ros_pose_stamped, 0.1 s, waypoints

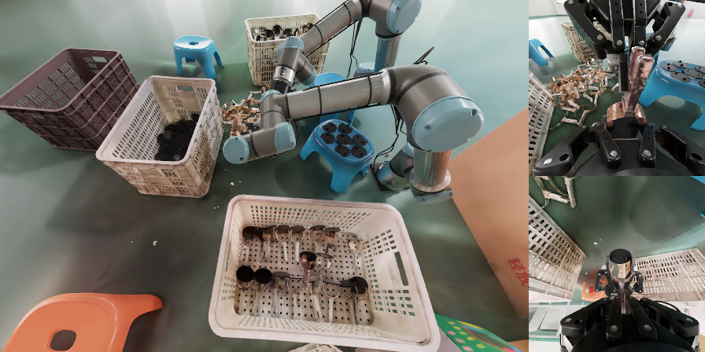R 625 222 313, 35 73 -59, -91 42 -1, 8. L 630 226 212, -34 -62 -71, -88 47 0, 64. Camera 679 757 837, -4 -52 -85, -100 7 0
right_pose: {position: {x: 0.6249, y: 0.2219, z: 0.3128}, orientation: {x: -0.481, y: 0.750, z: 0.240, w: 0.385}}
right_gripper: {position: 0.0085}
left_pose: {position: {x: 0.6300, y: 0.2264, z: 0.2117}, orientation: {x: 0.475, y: -0.793, z: 0.195, w: 0.328}}
left_gripper: {position: 0.0640}

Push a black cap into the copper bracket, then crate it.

right_pose: {position: {x: 0.6259, y: 0.2172, z: 0.3019}, orientation: {x: -0.488, y: 0.745, z: 0.244, w: 0.384}}
right_gripper: {position: 0.0002}
left_pose: {position: {x: 0.6295, y: 0.2265, z: 0.2114}, orientation: {x: 0.469, y: -0.796, z: 0.194, w: 0.330}}
left_gripper: {position: 0.0483}
